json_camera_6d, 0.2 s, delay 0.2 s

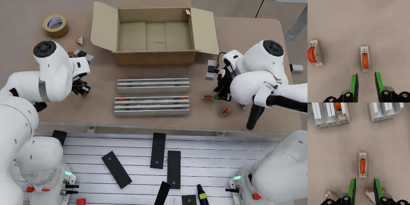R 261 -36 1101, -29 37 88, 15 -89 43, 33. L -301 -40 1101, 5 35 94, 92 36 -18, 31. Camera 1026, 0 -43 -90
{"right": {"position": [0.261, -0.036, 1.101], "rotation": [-0.946, -0.253, -0.202, 0.148, -0.892, 0.427], "gripper": 0.033}, "left": {"position": [-0.301, -0.040, 1.101], "rotation": [0.396, -0.868, 0.299, 0.917, 0.355, -0.183], "gripper": 0.031}}

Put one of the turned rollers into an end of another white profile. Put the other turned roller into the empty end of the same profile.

{"right": {"position": [0.258, -0.033, 1.105], "rotation": [-0.947, -0.253, -0.199, 0.148, -0.892, 0.428], "gripper": 0.032}, "left": {"position": [-0.301, -0.037, 1.110], "rotation": [0.396, -0.868, 0.299, 0.917, 0.356, -0.183], "gripper": 0.032}}
